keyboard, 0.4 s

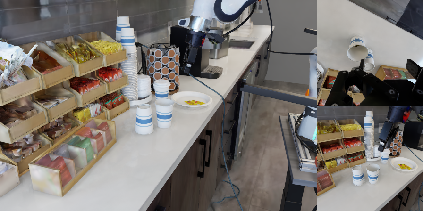R 107 332 1153, -27 95 -17, 1 -17 -99, 88. Camera 598, 0 38 92, 100 0 0

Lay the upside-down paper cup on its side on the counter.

> a46 f37 w1 i2 q10 j5
